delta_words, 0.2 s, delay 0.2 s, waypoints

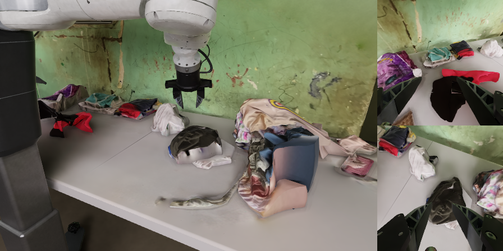R 3 263 793, 4 91 42, 100 -2 -4, 43. L -663 244 1082, 59 58 56, 68 2 -73, 80. Camera 442, 0 39 92, 100 0 0

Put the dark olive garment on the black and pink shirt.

R left 9 down 6 near 7 cw 4 tipleft 1 open 1
